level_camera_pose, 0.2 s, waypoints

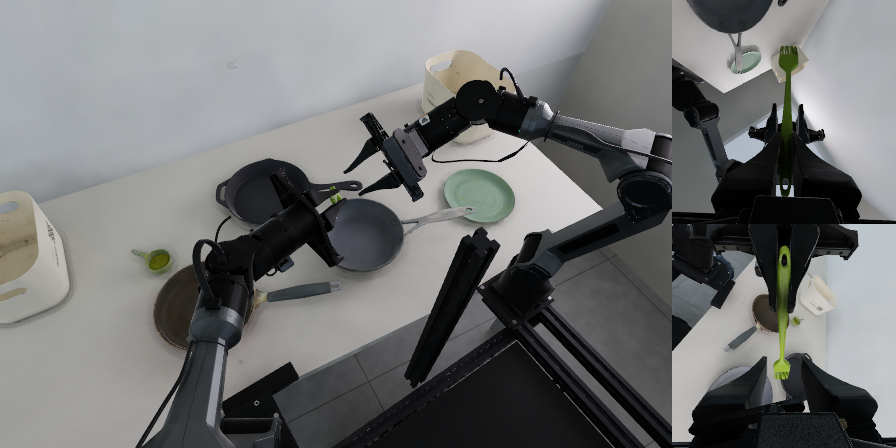R 42 553 502, -78 60 -15, -55 -56 62, 41. L -1 533 442, 60 24 76, -55 -57 61, 14. Camera 873, 0 81 59, 100 0 0
R510638375422560485445444562041 L500633360560524576445443561014

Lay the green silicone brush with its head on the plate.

R510639375422560485445444562040 L500633360561524576445443562000
